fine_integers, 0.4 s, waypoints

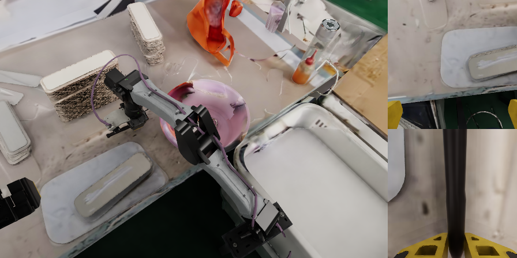R 511 -41 37, 14 11 -98, 98 10 15, 13. L 274 278 312, 47 0 -88, 3 -100 1, 94. Camera 9 22 811, 42 -27 -86, -48 -88 4
51109,-4105,3700,20741,23069,2697,1286,27426,27753,31230,30467,420,7532,9440

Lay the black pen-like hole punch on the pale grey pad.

50718,-4277,1322,20781,23144,1912,0,27423,27748,31236,30465,419,7534,9440
